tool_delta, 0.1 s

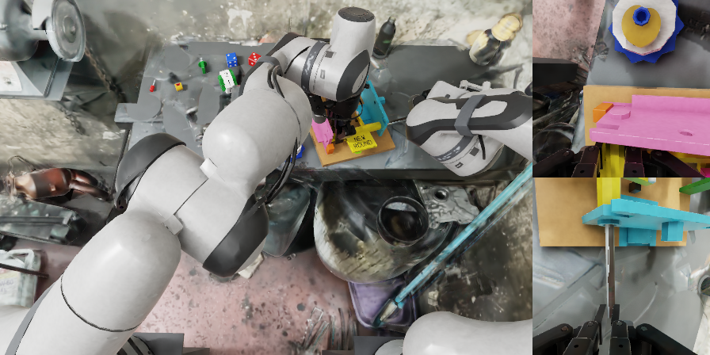R 412 864 548, -13 85 51, -23 -52 82, 10. L 192 866 488, 6 98 -19, -27 20 94, 21. Camera 922, 1 92 39, 100 -1 0

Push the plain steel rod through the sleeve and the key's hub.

R530500498501500501490 L500500500500500500479
